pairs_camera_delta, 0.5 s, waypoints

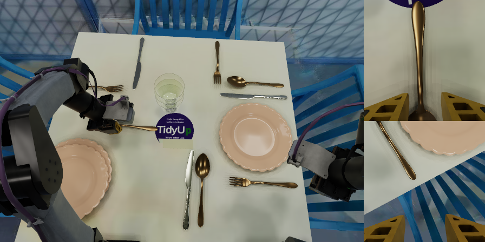R 316 121 531, 6 23 97, 47 -86 17, 34. L -190 7 707, 45 38 81, -9 92 -38, 26. Camera 698, 0 -38 -92

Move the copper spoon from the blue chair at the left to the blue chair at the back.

R: position x=+0 y=+0 z=+0 | L: position x=+5 y=+4 z=+22 rotation rx=+0.3 ry=-0.2 rz=-0.6 grip=-1
